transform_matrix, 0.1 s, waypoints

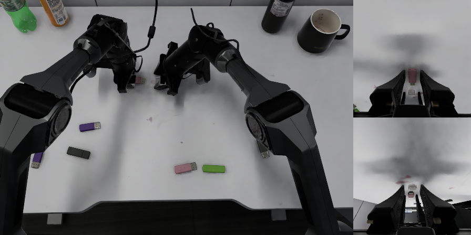R 441 27 16, -1 51 -86, -100 0 1, 36. L 444 109 16, 1 -10 -100, 100 -1 1, 35. Camera 0 -1 852, 37 -2 -93, 0 -100 2
right matrix: -0.008 -1.000 -0.009 0.441 -0.862 0.002 0.507 0.027 -0.507 0.012 -0.862 0.016; gripper: 0.036
left matrix: 0.007 1.000 0.009 0.444 0.995 -0.006 -0.099 0.109 -0.099 0.009 -0.995 0.016; gripper: 0.035

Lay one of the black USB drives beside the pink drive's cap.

right matrix: -0.008 -1.000 0.002 0.442 -0.862 0.008 0.506 0.021 -0.506 0.003 -0.862 0.037; gripper: 0.042
left matrix: 0.006 1.000 0.009 0.443 0.995 -0.005 -0.097 0.113 -0.096 0.009 -0.995 0.038; gripper: 0.036
